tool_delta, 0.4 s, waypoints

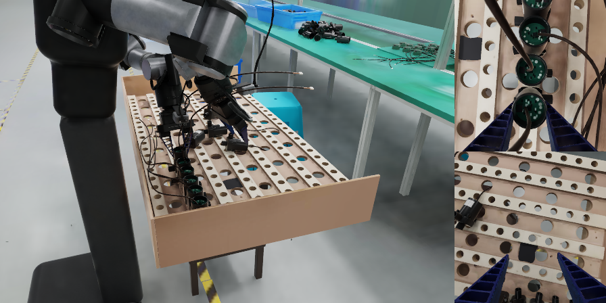R 37 488 987, 42 87 26, 53 0 -85, 73. L -155 580 1042, 17 91 -39, -92 1 -39, 44. Camera 666, 0 48 88, 100 0 0

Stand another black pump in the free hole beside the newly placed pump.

R500500500500500500501 L494501512500500500456
